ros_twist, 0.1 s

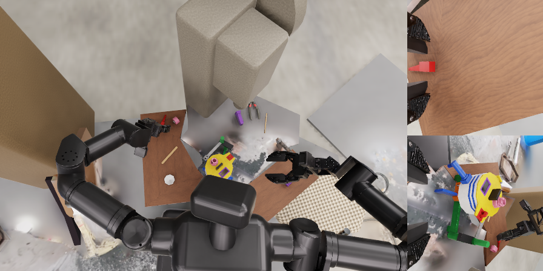R 280 -199 181, 6 82 -57, 100 -8 0, 55. L 502 285 19, 47 -14 -87, 30 96 1, 39. Camera 20 58 1302, 32 1 -95, 6 -100 1

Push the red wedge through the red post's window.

right_twist: {linear: {x: 0.000, y: 0.000, z: 0.000}, angular: {x: 0.00, y: 0.00, z: 0.00}}
right_gripper: {position: 0.055}
left_twist: {linear: {x: 0.004, y: -0.002, z: -0.001}, angular: {x: 0.01, y: -0.03, z: 0.00}}
left_gripper: {position: 0.000}
